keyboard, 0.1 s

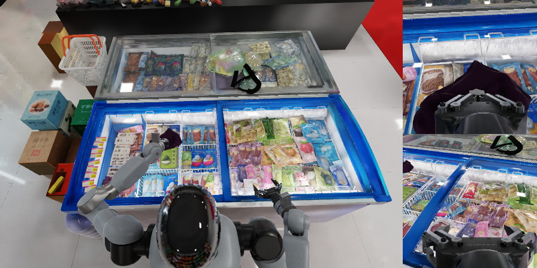R 303 1117 399, -23 57 79, 95 -2 30, 102. L -254 1205 723, 7 71 70, 100 -1 -8, 0. Camera 1480, -1 85 53, 100 2 0

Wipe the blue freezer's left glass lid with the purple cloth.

L> d2 w14 i1
